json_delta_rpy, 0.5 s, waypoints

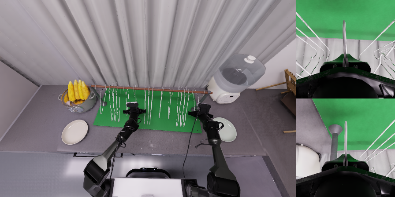R 483 -378 160, 72 -12 -68, 16 99 0, 2. L 518 91 167, 85 3 -53, -4 100 -1, 2. Camera 150 -9 865, 53 0 -85, 0 -100 0

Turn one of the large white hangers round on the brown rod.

{"right": {"position": {"x": 1.5, "y": 0.3, "z": -3.2}, "rotation": {"roll": 0.1, "pitch": 0.4, "yaw": 0.0}, "grip": 0.16}, "left": {"position": {"x": 1.1, "y": -0.1, "z": -6.1}, "rotation": {"roll": 0.9, "pitch": 0.5, "yaw": 0.0}, "grip": 0.15}}
